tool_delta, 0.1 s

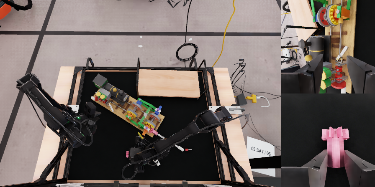R -57 1015 80, -65 76 2, 2 -1 100, 20. L -222 827 249, 58 69 44, -38 71 -60, 29. Camera 1043, -1 91 41, 100 1 0

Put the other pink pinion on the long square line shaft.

R497500503500500500487 L500500500500500500499
